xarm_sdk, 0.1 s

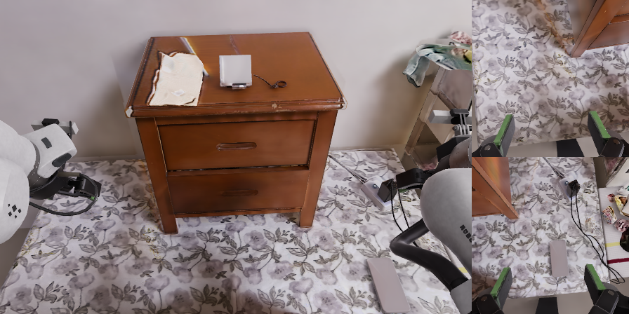R 350 -366 413, 51 0 -86, 0 -100 0, 86. L 342 362 387, 45 -1 -89, -3 -100 -1, 86. Camera -127 -1 942, 73 3 -68, 2 -100 -1
right.set_servo_cartesian([350.1, -365.9, 412.8, -179.8, -30.4, -0.3])
right.set_gripper_position(850)
left.set_servo_cartesian([341.7, 361.6, 387.0, -179.6, -26.7, -1.9])
left.set_gripper_position(850)

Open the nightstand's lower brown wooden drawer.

right.set_servo_cartesian([352.8, -367.3, 399.4, -179.8, -28.5, -0.2])
left.set_servo_cartesian([346.3, 353.0, 383.1, -177.6, -27.6, -3.7])
